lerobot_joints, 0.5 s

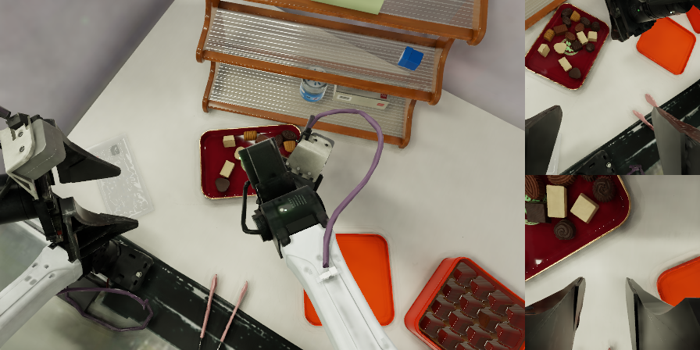R joints 55 114 94 -49 21 44, 291 28 104, 48 6 -87, 9 -100 -1, 38. L joints -2 35 69 -68 35 5, 135 213 319, 70 -56 -44, -51 -83 24, 86. Camera 150 -2 761, 23 14 -96, 51 -86 0
{"right_j1.pos": 55.0, "right_j2.pos": 114.2, "right_j3.pos": 93.9, "right_j4.pos": -48.9, "right_j5.pos": 21.1, "right_j6.pos": 44.2, "right_grip.pos": 44, "left_j1.pos": -1.9, "left_j2.pos": 35.1, "left_j3.pos": 69.0, "left_j4.pos": -67.6, "left_j5.pos": 35.1, "left_j6.pos": 5.4, "left_grip.pos": 100}

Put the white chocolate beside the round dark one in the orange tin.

{"right_j1.pos": 61.7, "right_j2.pos": 127.6, "right_j3.pos": 112.3, "right_j4.pos": -50.3, "right_j5.pos": 29.4, "right_j6.pos": 48.2, "right_grip.pos": 44, "left_j1.pos": -1.9, "left_j2.pos": 35.1, "left_j3.pos": 69.0, "left_j4.pos": -67.6, "left_j5.pos": 35.1, "left_j6.pos": 5.4, "left_grip.pos": 100}
